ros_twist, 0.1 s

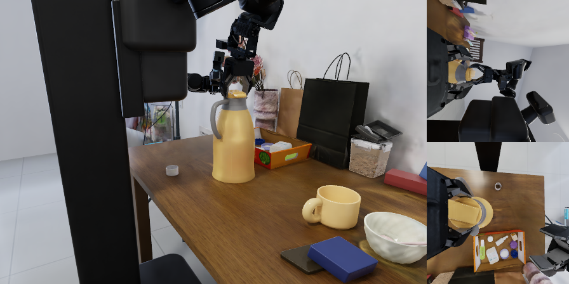R 223 -53 292, 1 22 -97, 100 -1 0, 75. L 295 108 342, -27 -94 21, -95 30 11, 58. Camera -338 -868 429, 48 82 -29, 86 -51 0

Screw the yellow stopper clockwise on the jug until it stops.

right_twist: {linear: {x: 0.000, y: 0.000, z: 0.000}, angular: {x: -0.06, y: 0.03, z: -0.73}}
right_gripper: {position: 0.071}
left_twist: {linear: {x: 0.000, y: 0.000, z: 0.000}, angular: {x: 0.00, y: 0.00, z: 0.00}}
left_gripper: {position: 0.058}
